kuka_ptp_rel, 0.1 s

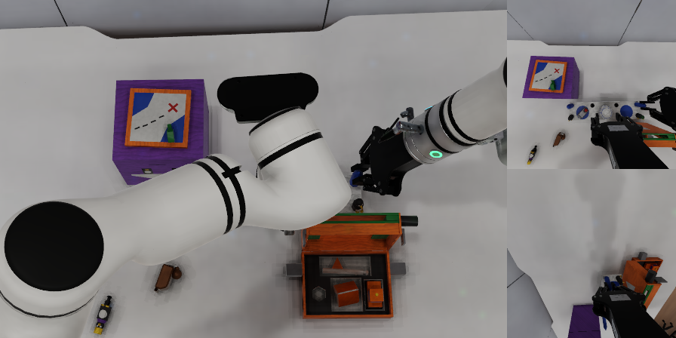R joints 67 104 -113 -21 83 67 98, 423 -84 77, 1 42 -91, -100 3 1, 13. L joints -86 -103 -25 -53 -79 61 113, 398 30 94, 18 0 -98, -2 -100 0, 50. Camera 162 78 931, 31 -2 -95, -8 -100 0

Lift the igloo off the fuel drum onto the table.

R: GRIP(0.0)
L: PTP_REL {A1 -0.17, A2 -0.25, A3 -0.09, A4 0.82, A5 -0.36, A6 0.04, A7 0.68}
L: GRIP(50.2)
